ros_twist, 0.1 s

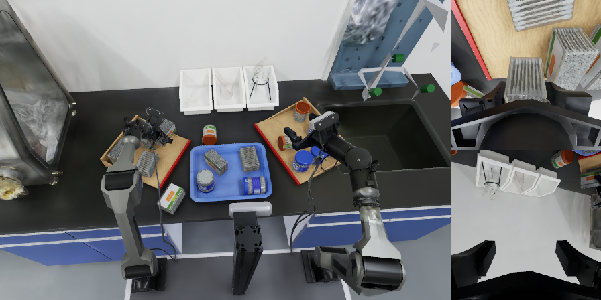R 352 -221 363, 84 46 -30, -48 87 -2, 83. L 529 285 103, 49 -19 -85, 47 88 7, 46. Camera -174 33 1032, 55 -2 -83, -5 -100 -1

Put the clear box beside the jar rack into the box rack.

right_twist: {linear: {x: -0.006, y: -0.017, z: 0.005}, angular: {x: -0.06, y: -0.08, z: -0.01}}
right_gripper: {position: 0.085}
left_twist: {linear: {x: 0.000, y: 0.029, z: -0.004}, angular: {x: -0.02, y: 0.08, z: 0.03}}
left_gripper: {position: 0.028}
